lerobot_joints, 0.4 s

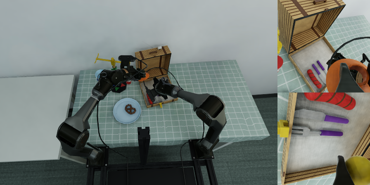R joints 41 104 -69 -30 41 -61, 358 -90 107, 48 1 -88, 79 44 43, 33. L joints -31 87 -84 -21 43 -5, 339 22 321, 52 -61 -60, -47 -79 39, 27. Camera -155 49 981, 50 -1 -87, -7 -100 -2
{"right_j1.pos": 41.2, "right_j2.pos": 104.2, "right_j3.pos": -68.9, "right_j4.pos": -29.9, "right_j5.pos": 40.9, "right_j6.pos": -60.9, "right_grip.pos": 33, "left_j1.pos": -30.9, "left_j2.pos": 86.6, "left_j3.pos": -83.6, "left_j4.pos": -21.1, "left_j5.pos": 43.1, "left_j6.pos": -5.4, "left_grip.pos": 27}

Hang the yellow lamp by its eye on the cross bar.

{"right_j1.pos": 47.8, "right_j2.pos": 101.4, "right_j3.pos": -67.0, "right_j4.pos": -41.7, "right_j5.pos": 43.5, "right_j6.pos": -66.5, "right_grip.pos": 0, "left_j1.pos": -30.9, "left_j2.pos": 86.6, "left_j3.pos": -83.6, "left_j4.pos": -21.1, "left_j5.pos": 43.1, "left_j6.pos": -5.4, "left_grip.pos": 0}
